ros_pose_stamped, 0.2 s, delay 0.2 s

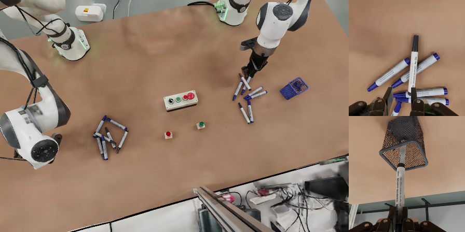R 568 -698 207, -35 -70 -62, 91 -42 -3, 13. L 479 407 109, 20 0 -98, -15 99 -3, 30. Camera 827 -93 951, -26 7 -96, 24 97 0
right_pose: {position: {x: 0.5682, y: -0.6981, z: 0.2073}, orientation: {x: 0.754, y: 0.492, z: -0.375, w: 0.221}}
right_gripper: {position: 0.0130}
left_pose: {position: {x: 0.4789, y: 0.4065, z: 0.1086}, orientation: {x: -0.076, y: 0.992, z: -0.006, w: 0.098}}
left_gripper: {position: 0.0295}

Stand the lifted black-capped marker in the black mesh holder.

right_pose: {position: {x: 0.5717, y: -0.7148, z: 0.2091}, orientation: {x: 0.753, y: 0.494, z: -0.375, w: 0.221}}
right_gripper: {position: 0.0005}
left_pose: {position: {x: 0.4819, y: 0.4168, z: 0.1043}, orientation: {x: -0.052, y: 0.994, z: 0.002, w: 0.101}}
left_gripper: {position: 0.0298}
